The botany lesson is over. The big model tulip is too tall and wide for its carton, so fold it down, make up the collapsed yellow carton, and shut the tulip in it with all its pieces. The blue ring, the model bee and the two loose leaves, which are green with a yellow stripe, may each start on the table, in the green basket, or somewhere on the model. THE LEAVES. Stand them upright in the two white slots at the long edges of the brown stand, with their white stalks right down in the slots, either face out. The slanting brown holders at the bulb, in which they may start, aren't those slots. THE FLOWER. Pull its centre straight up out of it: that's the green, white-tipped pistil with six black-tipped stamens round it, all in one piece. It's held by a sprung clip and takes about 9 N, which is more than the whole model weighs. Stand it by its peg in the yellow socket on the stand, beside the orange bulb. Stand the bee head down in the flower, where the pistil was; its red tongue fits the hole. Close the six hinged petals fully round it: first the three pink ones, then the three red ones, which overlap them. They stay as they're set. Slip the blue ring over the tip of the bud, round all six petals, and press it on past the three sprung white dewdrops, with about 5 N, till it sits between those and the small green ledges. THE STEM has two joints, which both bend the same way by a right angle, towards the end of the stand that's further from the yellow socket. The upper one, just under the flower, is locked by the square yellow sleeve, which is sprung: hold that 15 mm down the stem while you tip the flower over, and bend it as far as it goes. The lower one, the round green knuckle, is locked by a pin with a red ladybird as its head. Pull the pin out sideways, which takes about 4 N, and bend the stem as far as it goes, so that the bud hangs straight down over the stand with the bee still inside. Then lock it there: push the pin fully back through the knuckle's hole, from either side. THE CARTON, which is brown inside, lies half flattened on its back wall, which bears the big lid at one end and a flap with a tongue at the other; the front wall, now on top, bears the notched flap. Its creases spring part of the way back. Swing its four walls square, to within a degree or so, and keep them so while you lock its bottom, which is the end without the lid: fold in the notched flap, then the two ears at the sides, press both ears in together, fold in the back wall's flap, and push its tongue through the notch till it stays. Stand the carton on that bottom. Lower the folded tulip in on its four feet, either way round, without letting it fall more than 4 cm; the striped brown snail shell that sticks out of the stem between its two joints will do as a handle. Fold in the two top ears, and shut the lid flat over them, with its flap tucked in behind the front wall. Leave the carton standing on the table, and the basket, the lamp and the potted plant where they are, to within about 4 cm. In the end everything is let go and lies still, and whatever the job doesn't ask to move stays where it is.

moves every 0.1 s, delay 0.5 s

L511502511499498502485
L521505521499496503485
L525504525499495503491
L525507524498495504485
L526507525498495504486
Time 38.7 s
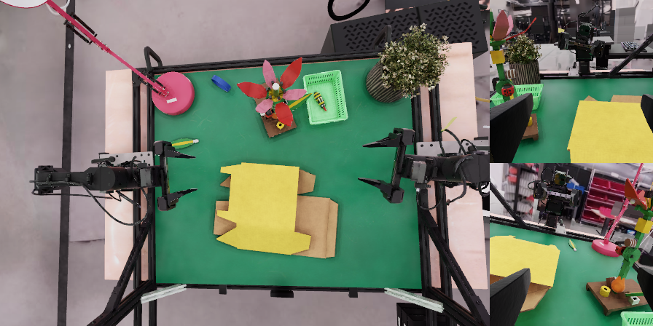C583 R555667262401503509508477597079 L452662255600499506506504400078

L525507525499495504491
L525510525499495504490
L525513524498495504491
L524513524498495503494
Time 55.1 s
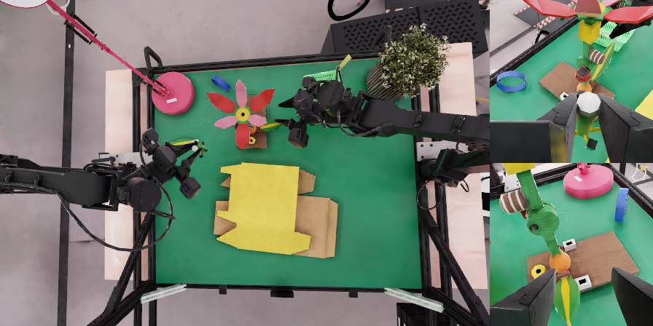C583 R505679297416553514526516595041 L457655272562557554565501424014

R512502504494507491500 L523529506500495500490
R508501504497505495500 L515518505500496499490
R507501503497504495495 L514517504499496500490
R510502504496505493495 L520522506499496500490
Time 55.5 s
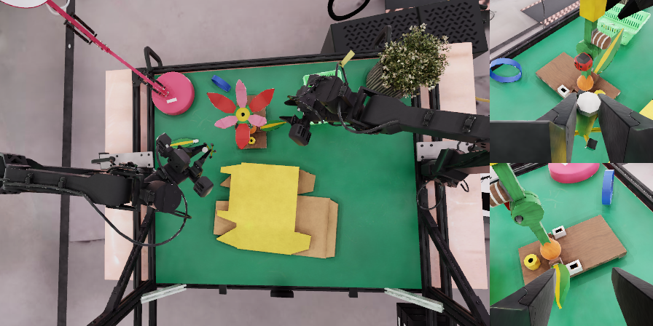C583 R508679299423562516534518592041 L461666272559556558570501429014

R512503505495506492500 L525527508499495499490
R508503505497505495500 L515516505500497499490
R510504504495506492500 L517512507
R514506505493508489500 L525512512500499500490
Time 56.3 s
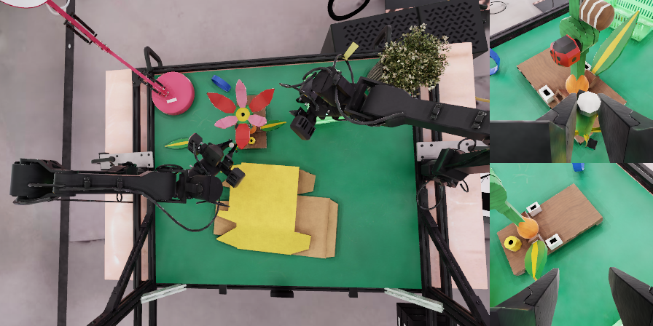C583 R516681302439577518550520584036 L475683277552557564577501436014

R519513508492510486500 L507501503
R519513507492510487500
R518514507492510487500
R511508505495506492500
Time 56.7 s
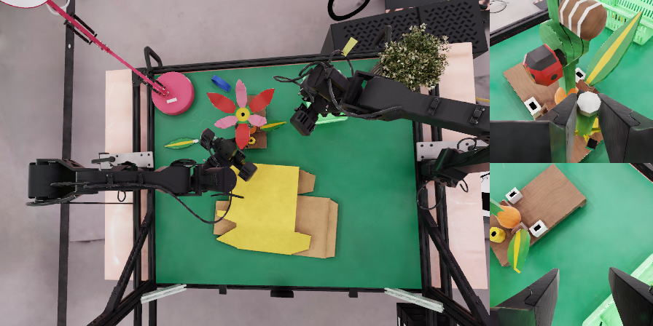C583 R522684304454587516563519576036 L484687283552557564578501437014

R511508504495506492500
R510508504495506492500
R512509505495507491500
R507504503498504495500
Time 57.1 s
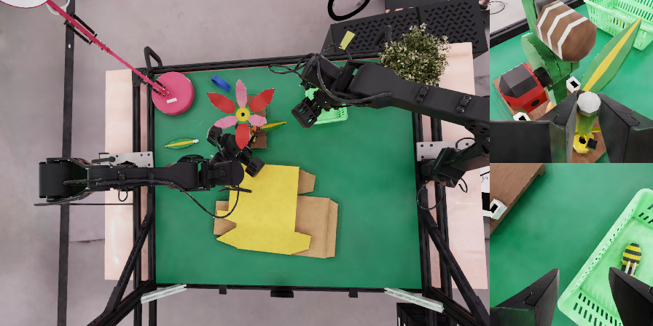C583 R530689307473596511576513564036 L486688284552557564577501437014

R505503503498503496500
R505504502498503496500
R505504503498503496500
R504503502498502497500
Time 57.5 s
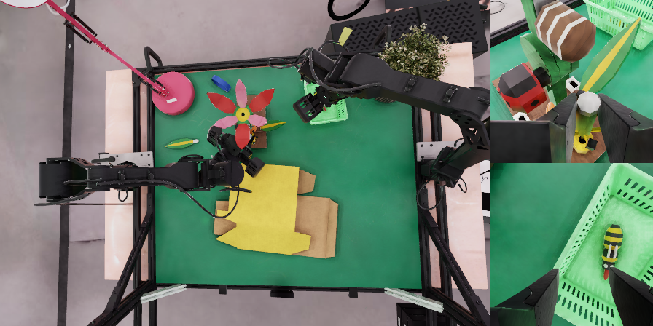C583 R534693309485599507582508557036 L486688284552557564577501437014

R504502502498502498500
R504502502498503497500
R504503502498502497500
R503502503499502498500
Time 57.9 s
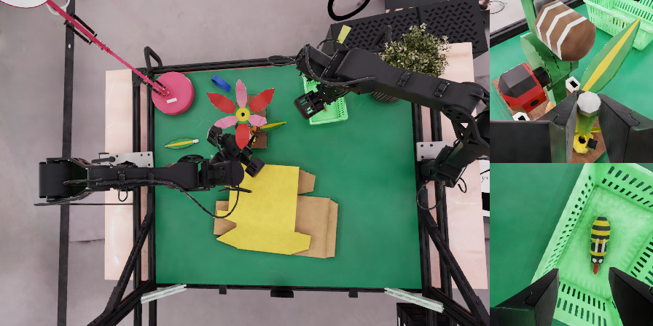C583 R536694309491600505584505553036 L486688284552557564577501437014

R501501501
hold
hold
hold
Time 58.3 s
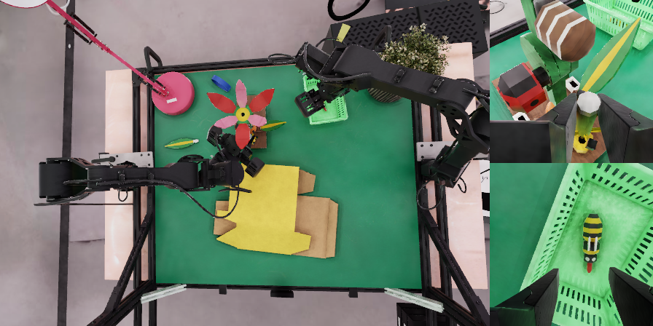C583 R538695310496600502586503550036 L486688284552557564577501437014

hold
hold
hold
R502514503500501500500 L498502499
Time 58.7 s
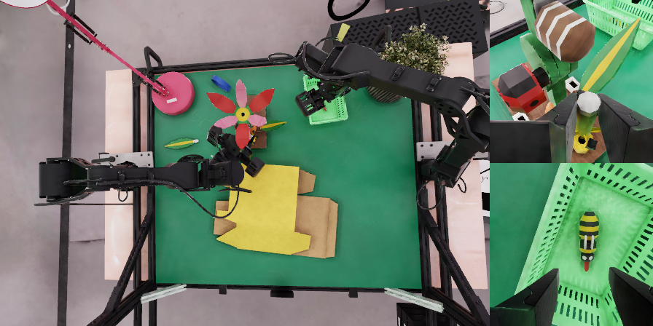C583 R538696310496600501587503550036 L486688283552557564577501437014

R505530506500503500500 L496506498499499500490
R505527505 L497505498
R501526502 L499506499
R498530502 L500507500
R499524500 L499508500
R501512499 L500507500
R499503500501500500464 L500508500
R501502498500500499464 L499509500
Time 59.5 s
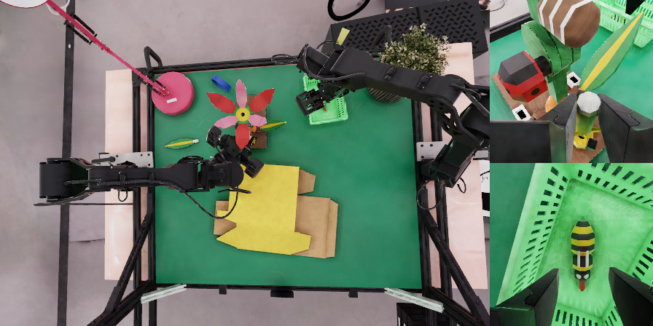C583 R539705312496600502588503548036 L485689283552557564578499437014

R500501500500500500476 L500505500
R500501500500500500483 L500503500
R500500500500500500483 L500502500
R500501499500500500483
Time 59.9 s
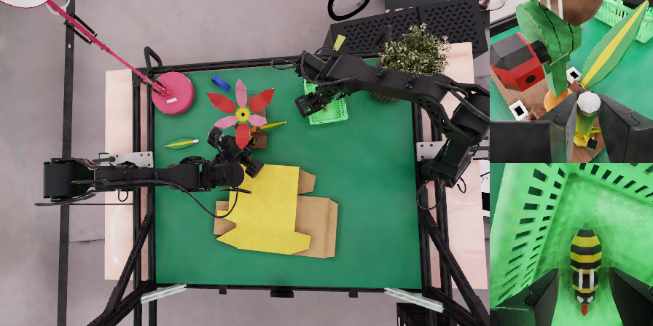C583 R539712312496600502588502548021 L485693283552557564578500437014

R500486500
R500474499
R498476500
R499480499
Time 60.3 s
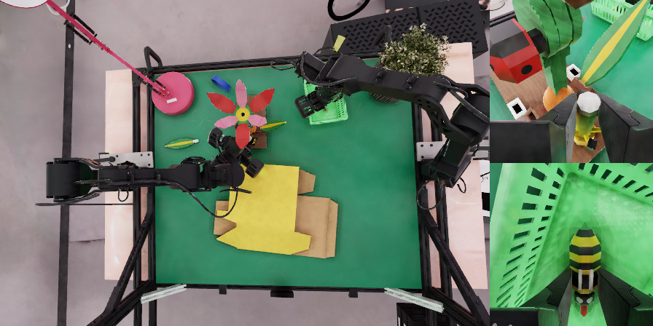C583 R539712312496600502588502548017 L485693283552557564578500438014

R498483500
R499483499
R499486499
R498489500
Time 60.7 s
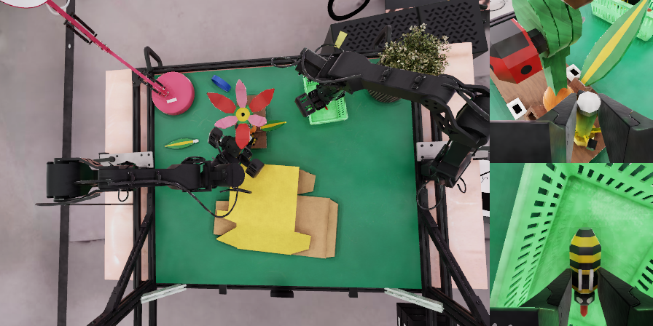C583 R539705312497600502588502548017 L485693283552557564578500438014

R499491500
R499492500
R499493500
R499494499
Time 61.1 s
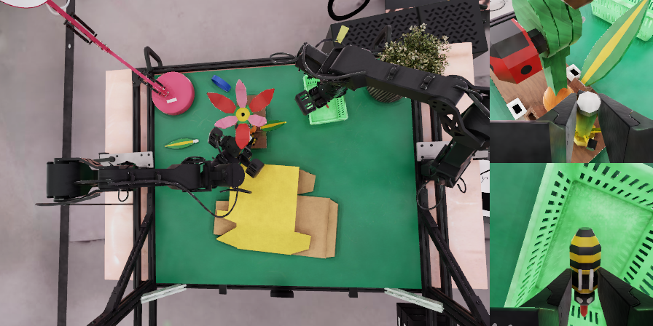C583 R539699312497600502588502548017 L485693283552557564578500438014

R499494500
R498494500
R499495500
R500497500
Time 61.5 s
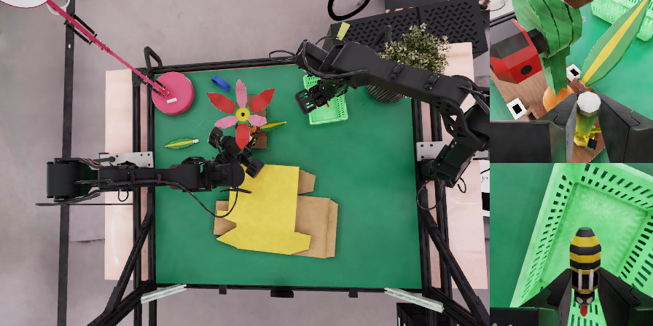C583 R538696312497600502588502548017 L485693283552557564578500438014

hold
hold
hold
hold
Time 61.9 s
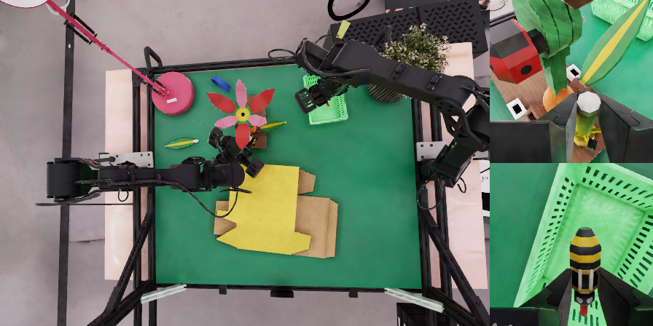C583 R538694312497600502588502548017 L485693283552557564578500438014

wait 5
R499501485 L499500500500500500514
R498502470499499499490 L499500500500500500514
R498502462 L500501500500501500512
R499502475
R501502476 L489492493
R503502470 L477485485
R504503463 L472483481
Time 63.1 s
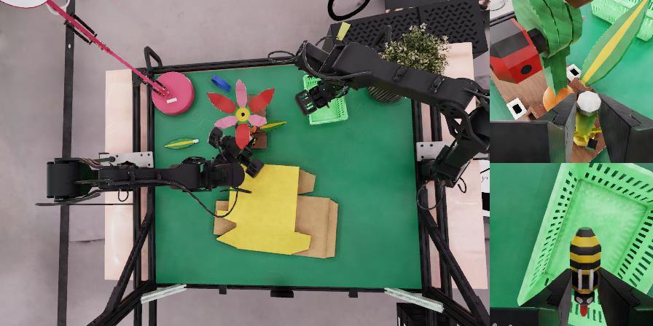C583 R537694306497600502588502548017 L485694283551558564578500437025

R503502475 L481488488
R506503476499500499490 L481491493498500501508
R508503470 L476491497497500503508
R509505463499499499490 L471489497496499503505
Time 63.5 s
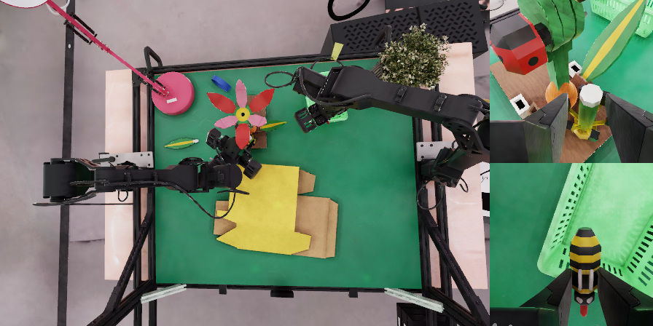C583 R538694295497600502587502548017 L481691280552557564577500437027

R507504476 L481493498497500502500
R509504478 L485500511495500504518
R513505473 L485505523492500506518
R516506466500499499490 L482507529490500508511
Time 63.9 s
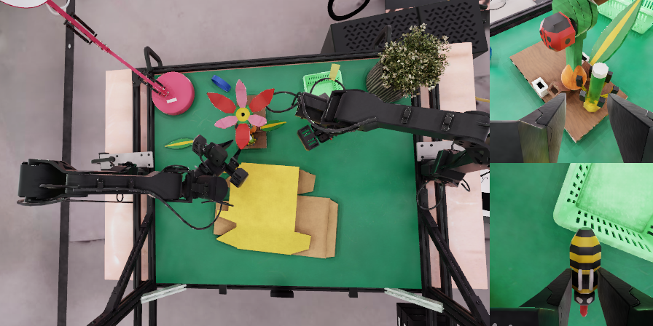C583 R540695283498600501587501548017 L472687276550559563578500437033

R511504478 L488504519493500505500
R513505480 L490503519493501506516
R518506476 L488504524492500507516
R522508469500500499490 L485505529490501508511
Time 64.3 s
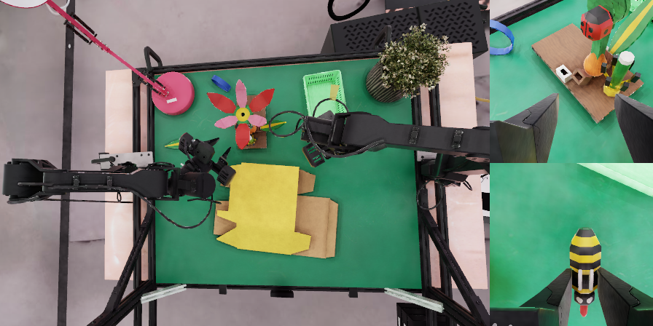C583 R545697271498600501587501549017 L463686281545569557579500438050

R514506481 L491503518494500505500
R516508483 L495502518494500505509
R521510480501499500490 L496502522492500507509
R527512475 L494502528490500508506
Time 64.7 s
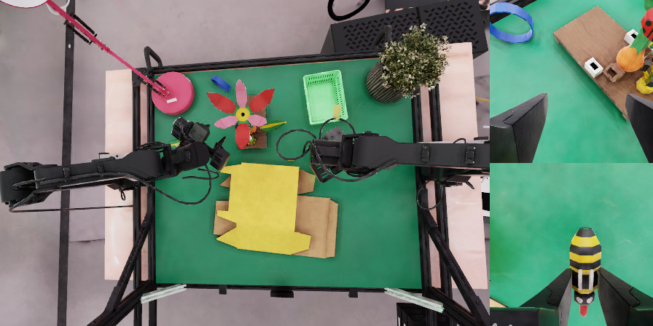C583 R550698262498600501587501550017 L458688289539577550579499439065

R517508485 L497501518494501505500
R507515494 L500500521492500506500
R503523498 L503499530489500510500
R502520499 L503499526491500508500
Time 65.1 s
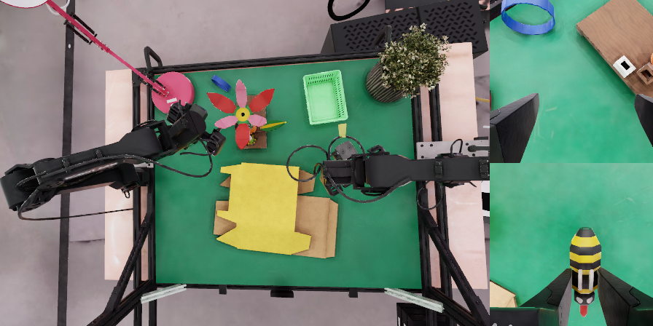C583 R558702254499600502587500550017 L455689298531586541580500439074

R501512500 L504499525491500508500
R500509500 L507499530488499509500
R502507500 L506497525491500507500
R501503500500500499521 L504499523491501508500
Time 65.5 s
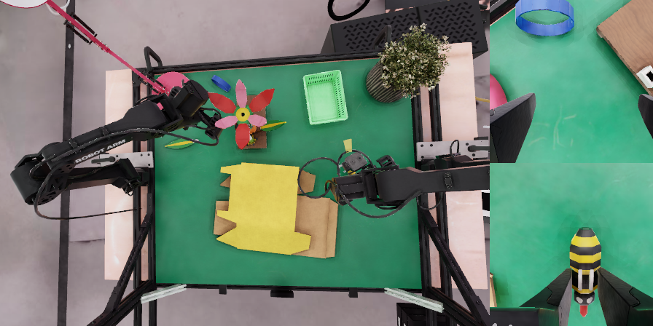C583 R562707250499600502587500550017 L454690307522593528580499440074

R501501500500500499521 L508499530489500510500
R500500500500500499518 L505498525491500508500
R499488502497500498500 L503499510496500503500
R498476504494500497500 L502499502
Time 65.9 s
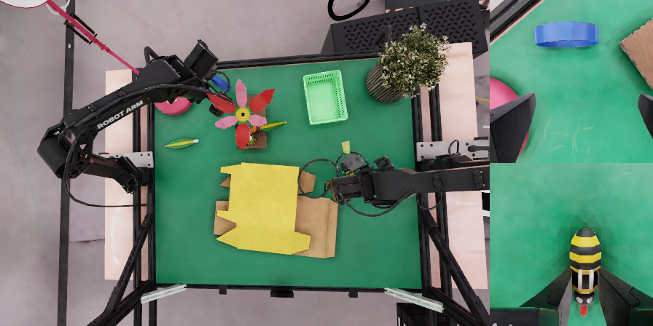C583 R563711250499600502586500550018 L456690318510599514580500440074

R496479507489500494500
R495488509485500491500
R494492510483500490500
R494492510483499490500
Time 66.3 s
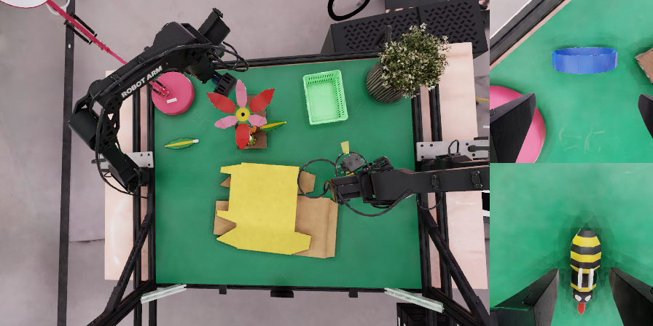C583 R562709251500600501587499549037 L457690325501600503580501440074

R498495506489500494500
R498496505491500495500
R497496506490500494500
R495495508490500494500
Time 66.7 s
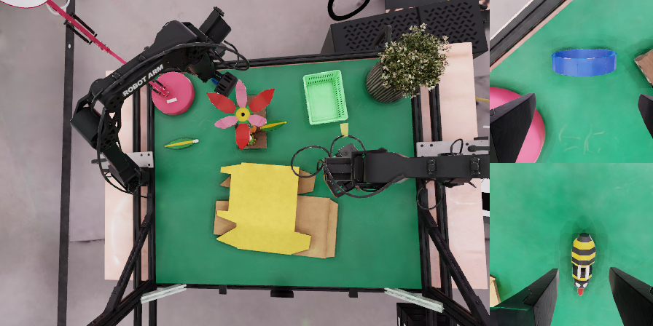C583 R560704254510598484587499549037 L457690325501600503580501440074

R498497503493499496500
R498498502495500497505
R499497503495500497505
R499497503494500497500
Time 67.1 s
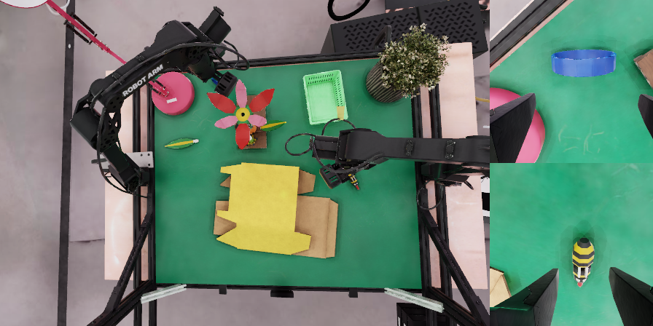C583 R559702257519593469587499549037 L457689325501600503580501440074

R498498503494500497500
R498498503494500497500
R498497503494500497500
R499498502496500498500
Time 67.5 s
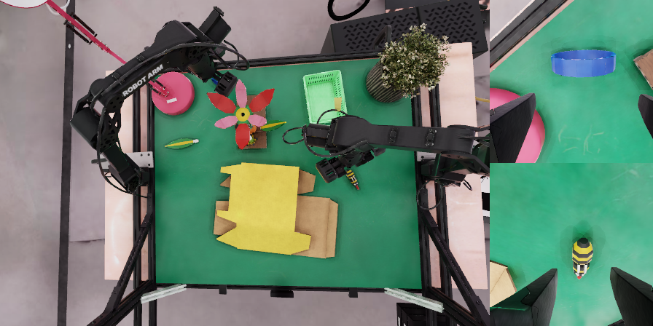C583 R558700258524589461587498550041 L457689325502600503580501440075

hold
hold
hold
hold
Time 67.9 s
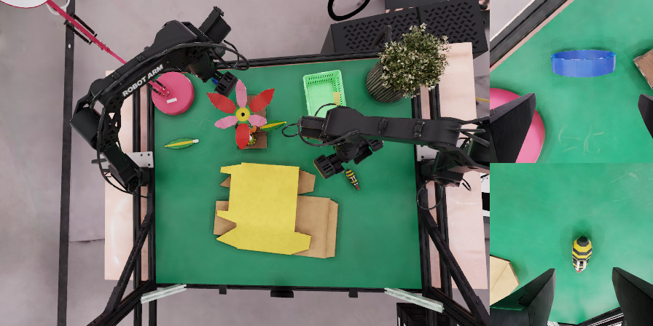C583 R557699260528584454587499550041 L457689325502600503580501440075

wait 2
R505512493501502500500 L503511504495499503500
R510525486501503500500 L506521508491497507500
R507521488501503500500 L505518507492497506500
R506518489 L504518505494498505500
R507521488 L505522506494498505500
R506517490 L502526504495498503500
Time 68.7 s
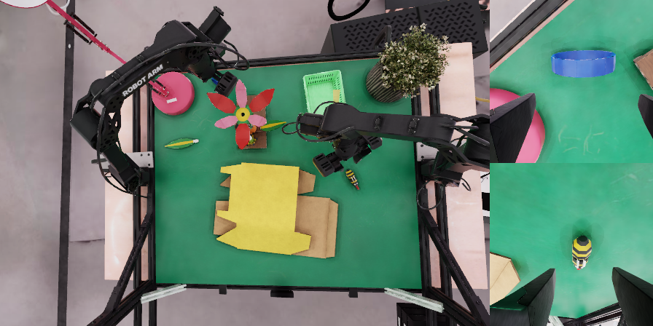C583 R558700259528584453587498550041 L458691326501600502580501440075

R502508495 L501523501
R502502499500500500460 L501516500
R501502500500500500460 L501510500
R500501500500500500471 L500504500500501500460
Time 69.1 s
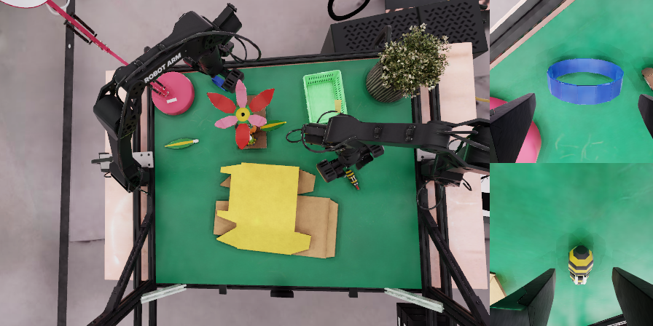C583 R561710254527584453588498547041 L460699329493599492582501443075

R500500499500500500481 L499503500500500501460
R501500499500500500481 L499501500500500500460
R500500500500500500481 L500500500500500500460
L500501499500500501460
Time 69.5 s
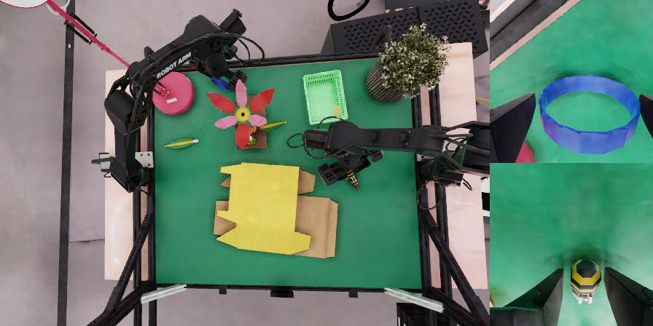C583 R561712253527584453588498547019 L459706329492599489583500444075

hold
hold
R500483500 L500483500
R501466500 L500466499
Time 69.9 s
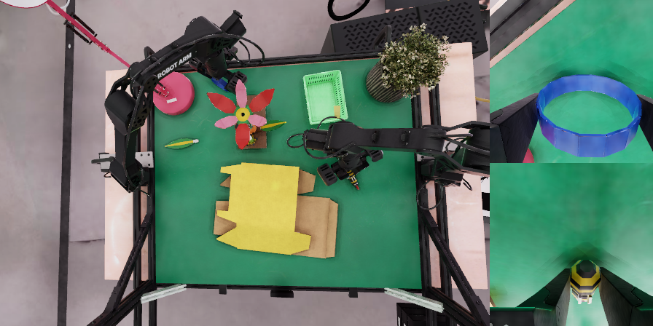C583 R561712252526584453588498547019 L459707329492599489583500444067

R510463498 L499468492503502496490
R520469497 L497479486506504492490
R525472496 L498487482507505490490
R514469501503497505490 L497488480508506489490
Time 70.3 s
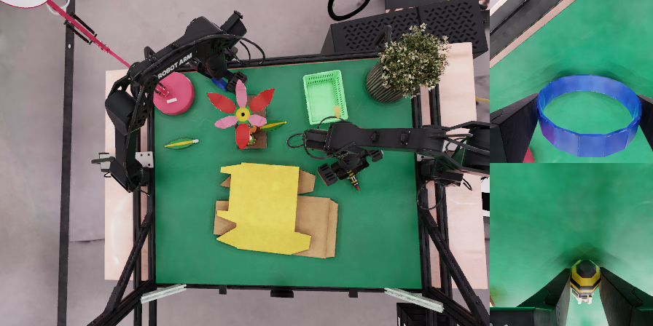C583 R561710253526584453588498547019 L460705329492599490583501444067

R503466507507495509490 L497492477509506488490
R497473507507496508490 L497496482507505491490
R488477510508496508490 L497495481507505491490
R480477512509495510490 L497493479508505489490
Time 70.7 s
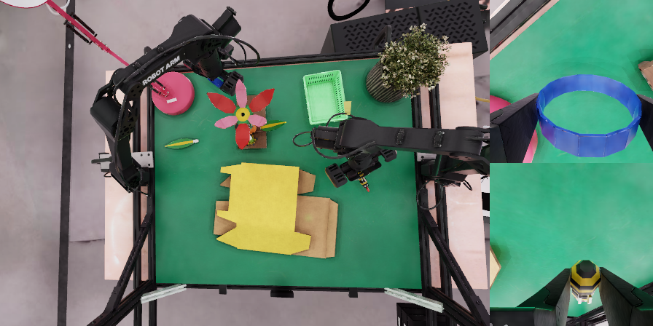C583 R568695252526585454588499547019 L458694323501600497580497439067

R480479511508496510490 L497495481507505491490
R481480511508496509490 L498495481507505491490
R478478512508495510490 L496494478508505490490
R480480511507495509490 L498495481507505491490
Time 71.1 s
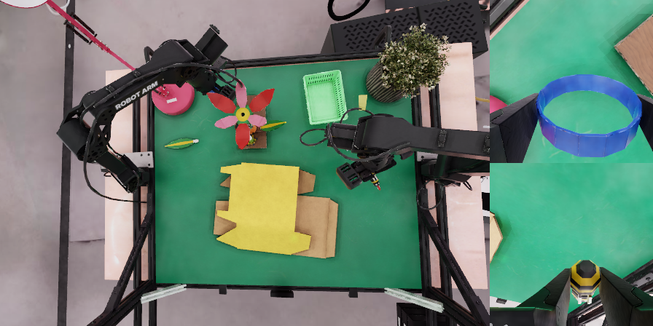C583 R566685254519590462586504552019 L457692316512599505575494434067

R480480511508495509490 L498494481507505490490
R478477512509495510490 L497492479508506489490
R480480511508496509490 L497494481507505491490
R480480512508496509490 L497491481507505491490
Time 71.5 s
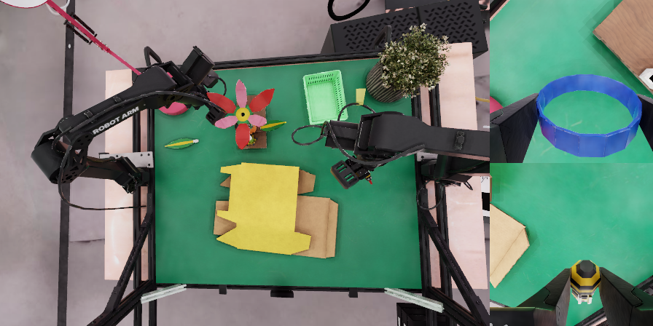C583 R558677259508596474581509558019 L456690308527595515569492428067

R478477513509495510490 L497488479508506489490
R481479511508495509490 L498489482507505490490
R478478512509495510490 L499480480508505489490
R473473515511494512490 L499471474510506488490
